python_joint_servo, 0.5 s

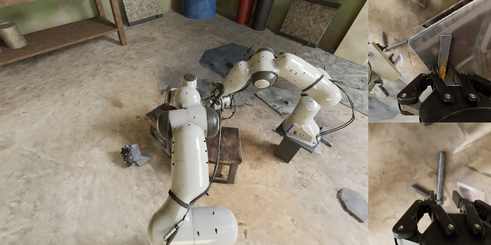R joints 42 62 -20 -108 56 159 76, 525 -314 68, 0 0 -100, 99 -15 0, 48. L joints -42 57 -3 -73 10 145 -22, 593 -76 282, 23 -13 -96, 49 87 0, 34. Camera -89 596 1214, 48 -47 -74, -69 -72 0
right.servo_j([0.739, 1.076, -0.343, -1.879, 0.975, 2.769, 1.334])
right.gripper.move(0.048)
left.servo_j([-0.724, 0.991, -0.048, -1.279, 0.174, 2.525, -0.380])
left.gripper.move(0.034)

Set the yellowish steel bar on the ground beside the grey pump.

right.servo_j([0.740, 1.076, -0.343, -1.879, 0.974, 2.769, 1.341])
left.servo_j([-0.724, 0.992, -0.049, -1.284, 0.175, 2.522, -0.380])
left.gripper.move(0.020)
